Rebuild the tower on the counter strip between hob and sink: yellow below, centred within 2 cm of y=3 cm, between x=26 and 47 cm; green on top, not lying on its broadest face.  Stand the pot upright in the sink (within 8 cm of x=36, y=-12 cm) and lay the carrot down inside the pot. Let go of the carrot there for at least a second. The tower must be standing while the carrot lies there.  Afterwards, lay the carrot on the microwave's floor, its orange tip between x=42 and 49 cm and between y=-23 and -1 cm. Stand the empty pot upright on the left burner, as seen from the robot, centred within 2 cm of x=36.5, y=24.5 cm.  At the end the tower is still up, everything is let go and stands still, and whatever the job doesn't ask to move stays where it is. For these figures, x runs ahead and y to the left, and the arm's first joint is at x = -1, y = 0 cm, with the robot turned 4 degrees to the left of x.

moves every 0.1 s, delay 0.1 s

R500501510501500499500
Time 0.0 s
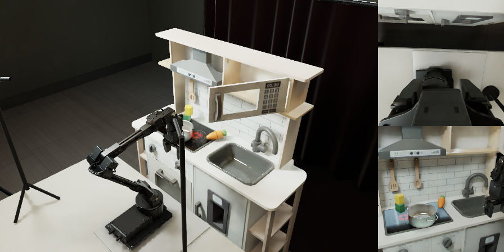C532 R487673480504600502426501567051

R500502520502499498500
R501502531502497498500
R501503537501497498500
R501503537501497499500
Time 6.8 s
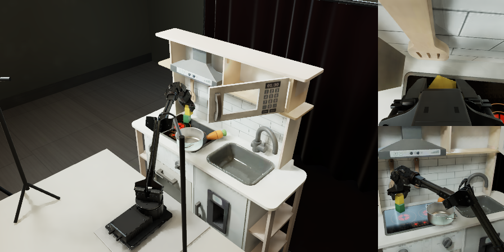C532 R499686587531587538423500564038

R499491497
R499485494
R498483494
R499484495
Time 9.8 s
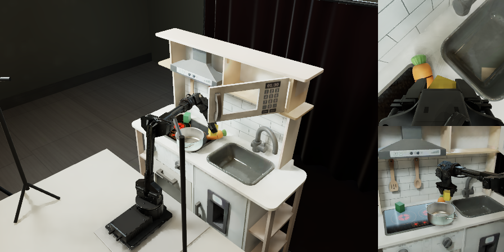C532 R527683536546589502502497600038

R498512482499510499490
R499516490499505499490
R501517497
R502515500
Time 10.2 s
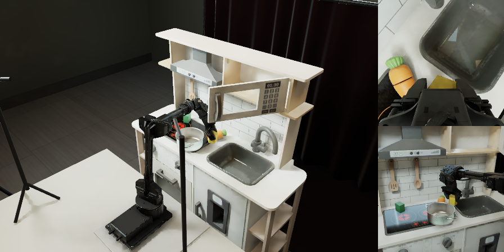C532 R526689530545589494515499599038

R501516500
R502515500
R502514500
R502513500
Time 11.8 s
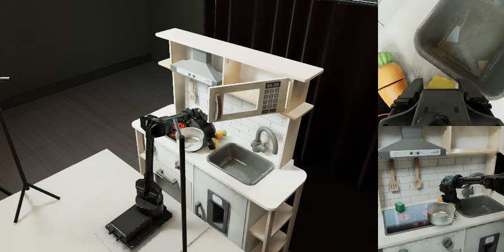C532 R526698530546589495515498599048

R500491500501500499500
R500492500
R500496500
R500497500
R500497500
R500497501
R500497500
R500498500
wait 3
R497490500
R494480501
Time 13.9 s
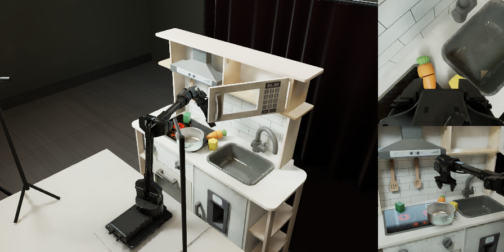C532 R524675540549587504496497600048

R484505531499489501500
R483504532499489501500
R480508533499488501500
R479509533500486500500
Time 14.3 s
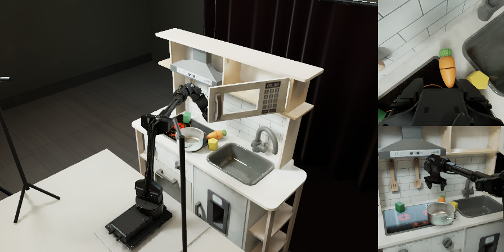C532 R520676550548587510484498599048

R484508525500489501500
R484508524501488501493
R483508527501485500493
R481509528501484500500
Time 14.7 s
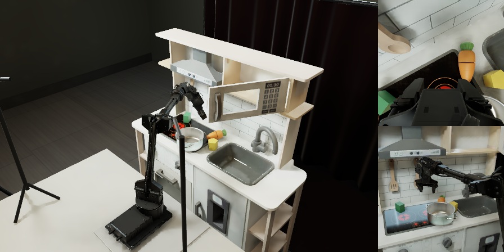C532 R514678558546588515469499595044

R479510527501483500500
R482510523501483500500
R484509521502483500500
R485508519502484500500
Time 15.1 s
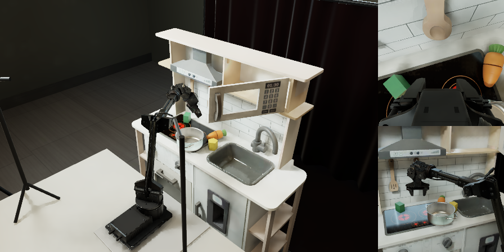C532 R507682567542587525449499586042

R485509516501484500500
R486509515501484500500
R488507514501484500500
R489508512500484500500
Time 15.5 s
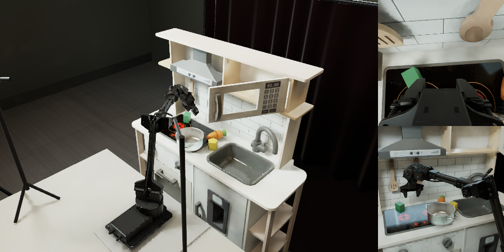C532 R503683573536586536431498573042

R490509510500484500500
R493507507500490501500
R494506506500491501500
R493506507501488500500
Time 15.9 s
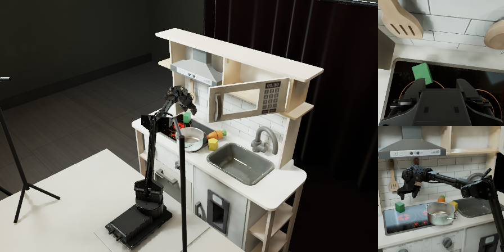C532 R500685575529586541418499558042

R495504506501491500500
R495506505500490500500
R495505507500486500500
R494505507501485501500
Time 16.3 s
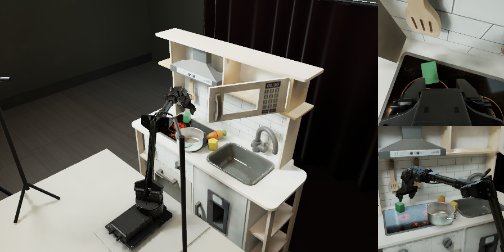C532 R498685577523586545411500545042

R495506507501485501500
R498504505501492500500
R501503502
R502502502
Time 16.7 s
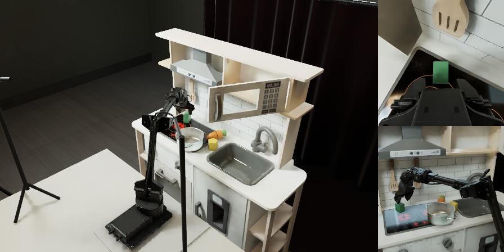C532 R495687579515586548405500530042

R501501502
R501501502
R501501502
hold
hold
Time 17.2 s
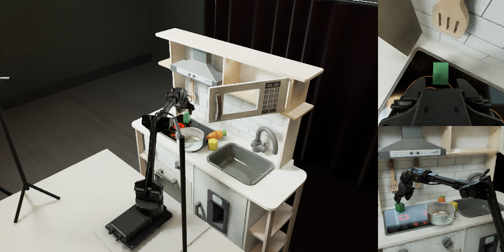C532 R495687579515586549405500530042

hold
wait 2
R501506503
R502512506
R503517507
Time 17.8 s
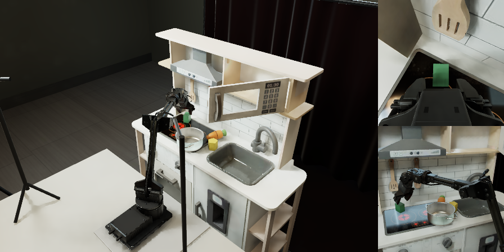C532 R495688580515586549404500530042

R503518507
R503518507499499501500
R503515507
R502507504501500500474
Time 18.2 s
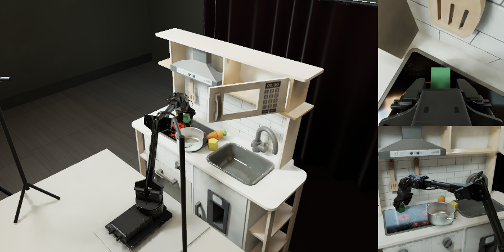C532 R496696583514587548404500530042

R500502502501500500474
R500499501500499500485
R500498500500499500491
R500499500500500500491
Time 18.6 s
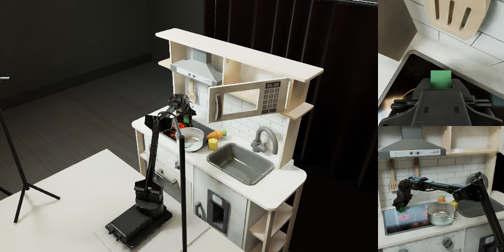C532 R497697584515586549404500529026

R499499500500500500491
R499489498
R498480498
R497476498
R497476498
R497483499
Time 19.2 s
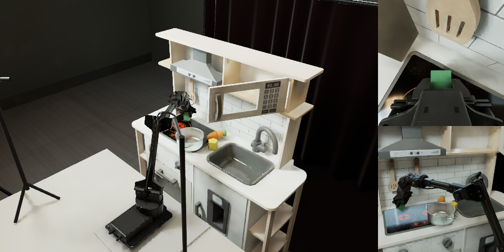C532 R497692583515587548405500530026

R498491500
R498497499
R499497499
R498497499
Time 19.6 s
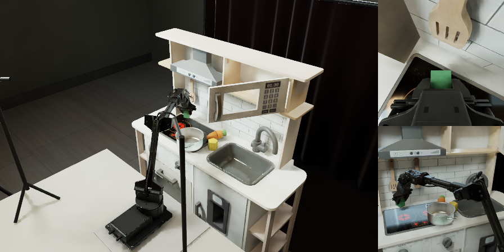C532 R497690583515586549405500530026

R499498499
R499498500
hold
hold
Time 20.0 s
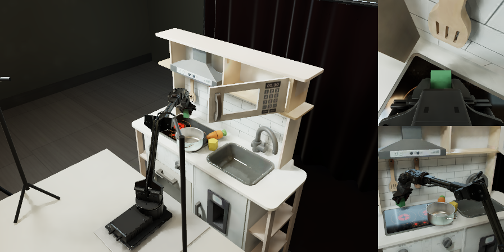C532 R497689583515586548405500530026

hold
R507498492500507500490
R513497484500515500490
R520496476500516500490
R523497472500514500490
R526496472500513499490
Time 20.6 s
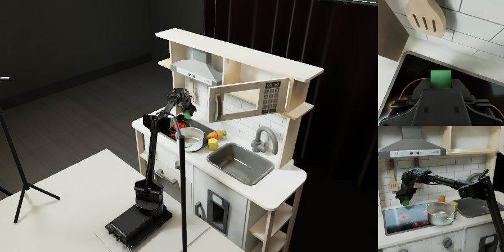C532 R501688575521587544412498547026

R527495472501513499490
R525496471501513499490
R525495470501513499490
R526495469501514499490
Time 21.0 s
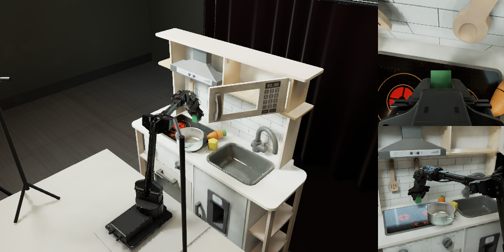C532 R509686566528587540420498560026

R525496468501515499490
R519497475501512499490
R518496474501514499490
R519497470501517499490
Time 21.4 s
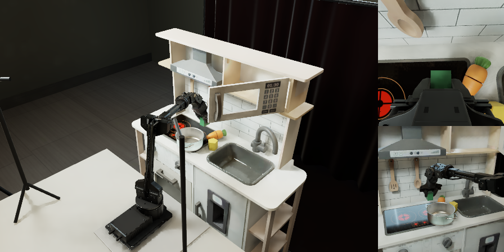C532 R517684555535587535433498574026

R519497467500518499490
R517497468500519500490
R514499471499519500490
R511500473499519500490
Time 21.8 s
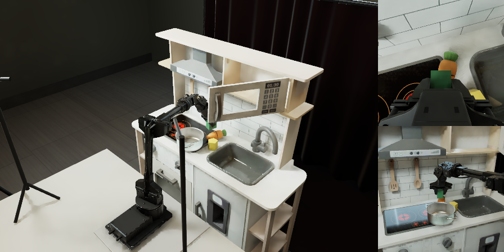C532 R524682544544586526453497588026

R508500475499519500490
R506500476499518500490
R503500478499518500490
R501501479498518500490
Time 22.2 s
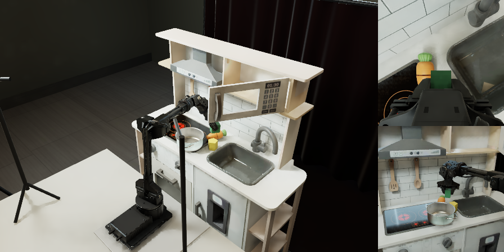C532 R527681536549586514478496597026

R499504482498518500490
R499505484499518500490
R498509488499510501490
R499511491
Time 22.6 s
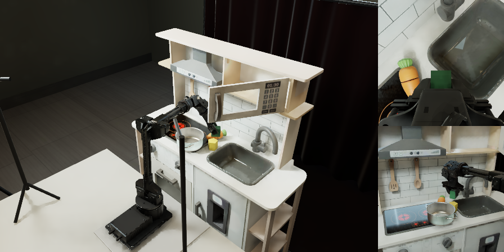C532 R527682529549587501503497600026

R500512495
R501511498
R501510499
R501511499
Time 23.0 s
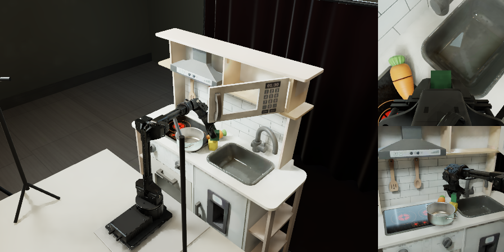C532 R526685527549587500504498600026

R502511500
R501510500
R501507499499499499517
R501506499499499500517
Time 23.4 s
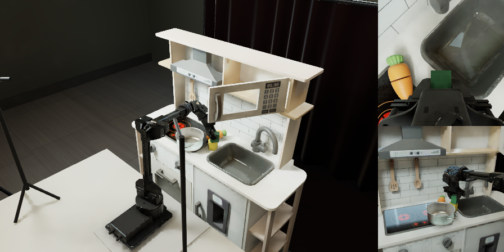C532 R526687527549587500504498600027

R502504500500500500512
R501505500
R501504500
R501504500
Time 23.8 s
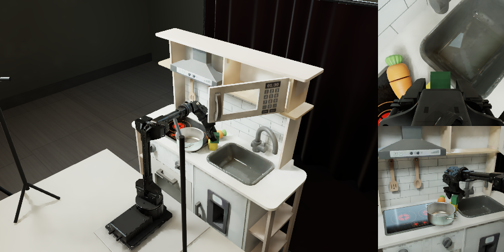C532 R526687527549587500504498600041

R501503499
R499499500
R497496502501500500500
R497496502
